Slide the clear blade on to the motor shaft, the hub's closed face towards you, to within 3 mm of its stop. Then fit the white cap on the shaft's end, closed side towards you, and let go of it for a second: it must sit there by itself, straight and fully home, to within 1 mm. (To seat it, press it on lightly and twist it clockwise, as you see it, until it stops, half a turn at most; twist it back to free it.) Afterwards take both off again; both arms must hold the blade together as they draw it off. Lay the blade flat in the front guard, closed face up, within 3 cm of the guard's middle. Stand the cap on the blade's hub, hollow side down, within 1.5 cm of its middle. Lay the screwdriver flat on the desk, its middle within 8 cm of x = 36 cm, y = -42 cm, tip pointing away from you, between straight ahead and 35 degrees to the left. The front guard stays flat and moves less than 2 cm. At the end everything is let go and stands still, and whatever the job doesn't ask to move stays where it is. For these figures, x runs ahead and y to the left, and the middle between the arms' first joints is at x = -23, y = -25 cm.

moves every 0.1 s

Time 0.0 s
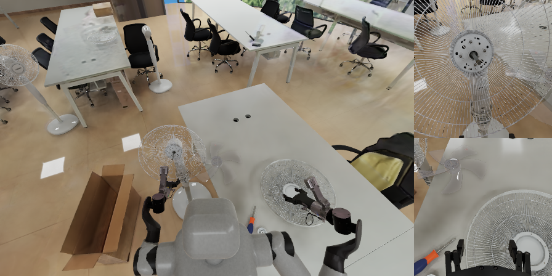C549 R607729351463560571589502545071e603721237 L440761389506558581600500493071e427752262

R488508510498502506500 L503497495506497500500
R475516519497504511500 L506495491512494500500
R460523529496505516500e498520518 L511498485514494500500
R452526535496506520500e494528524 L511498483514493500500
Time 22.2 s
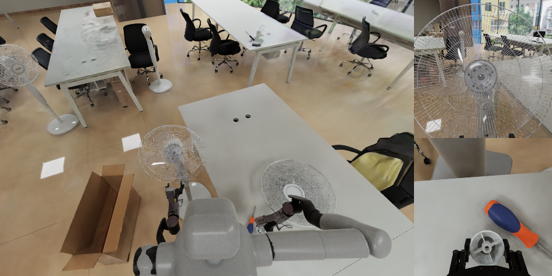C549 R571782319451585480471506596050e632671284 L446756380488521597599500512071e438746238

R458478531486510511490
R451478537483513512490
R447477539482513512490
R447477539481513511490
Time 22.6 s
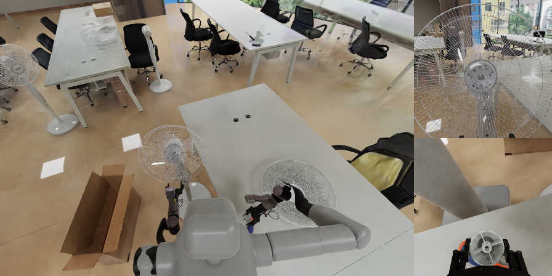C549 R551774332434568469487530595050e632688294 L446756380488521597599500512071e437746238

R448476540481513510490 L510499499503506498500
R448475540481512510490 L519497498506513495500
R448475540481511509490e476547532 L527499495508519493500
R448475540481511507490e472543532 L532498493509523492500
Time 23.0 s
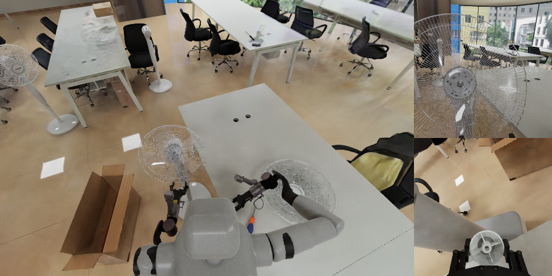C549 R530764347421550465499556583050e624706307 L456753379511510599599490490071e431744236

R447474540479511508490 L534499490510524491494
R449474540479510507490 L533497489511524491494
R450473540479510506490 L533498488511524492489
R450473540479510506490 L534496487512524492493
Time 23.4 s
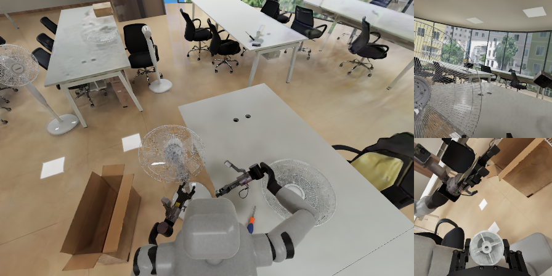C549 R510754362412531465504580560050e610719320 L471751374545490589587481453061e423743239

R453475538481509505490 L532497486511522492489
R456477536482508505490 L530497487511520492492
R466481528486506504490 L523497489509515494491
R475486521490505503490e481498517 L516499493506511496494
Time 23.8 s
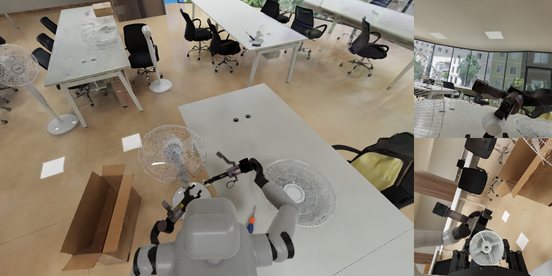C549 R494747375407517468504592538050e596725329 L483749368564472571569481430050e421745246

R488491512495503502490e493493511 L508499496503506498500
R498499504 L502500500
hold
R500498502
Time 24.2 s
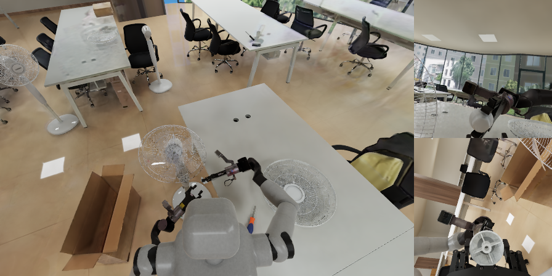C549 R492746376406516469504593535050e595723331 L484749368566471569567482428048e421746248

R500498502
hold
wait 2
L508497511
L515494523
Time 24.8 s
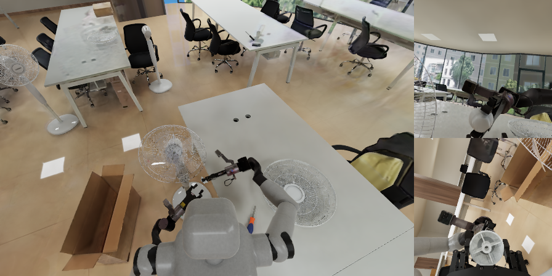C549 R492745377406516469504593536050e595723331 L486748370567471569567482428048e422747251

L517491526
L516492524
L509496514500499500474
L503498505500499500474
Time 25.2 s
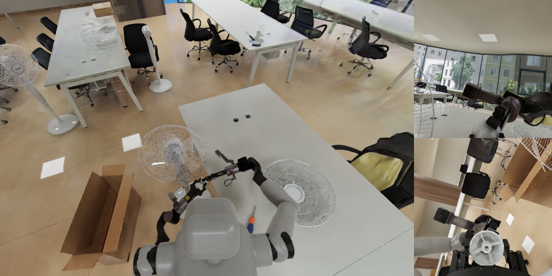C549 R492745377406516469504593536050e595723331 L491746378566471569567482428036e425750257

L501500501500500500483
L501500500500500500490
L501500500500500500490
L501500500500500500490
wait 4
R500500499500500500517
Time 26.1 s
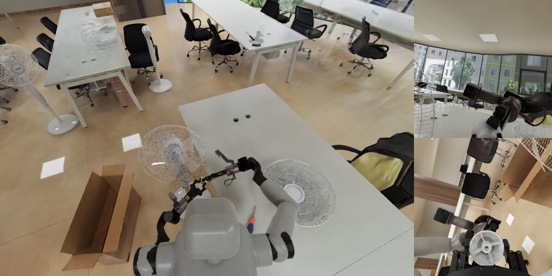C549 R492745377406516469504593536052e595723331 L491746378566471569567482428032e425750257

R500500499500500500517
R500500500500500500513
hold
hold
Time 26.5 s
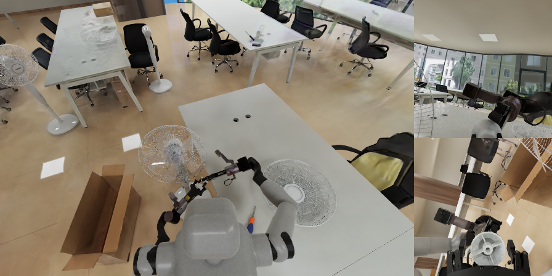C549 R492745377406515469504593536066e595722331 L491746378566471569567482428032e425750256

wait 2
R514501502502498499500 L489502495496496500490
R528501504503496498500 L479505490493492501490
R530508498508492496500 L473501502489488502490
R524516489512488495500 L472496516486485503490
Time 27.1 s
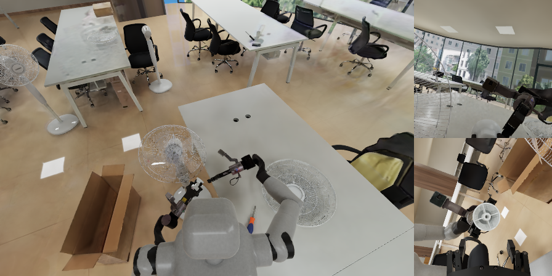C549 R501748375410521462503590544066e598717333 L483747379556482581576475441032e424748250

R518519483513485494500e505473513 L469487526485481504490
R514519482513485493500e503473513 L467486530483479504490
R514521481514484492500 L466483529484480504490
R514521479515482493500 L465482527485480503490
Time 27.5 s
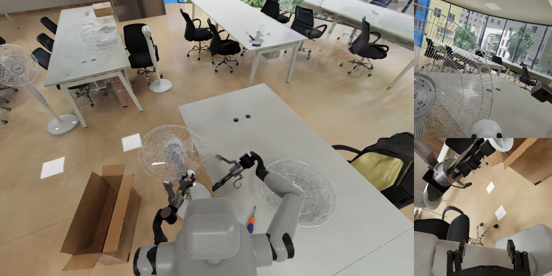C549 R507757367423538449498579561066e599708338 L468745390530509595591469474032e429750252

R514522477516480492500 L462483524485480503490
R517524476518479491500 L461483521485480503490
R516523475518479492500 L458484517486480503490
R516523475517479492500 L458485513487481502490
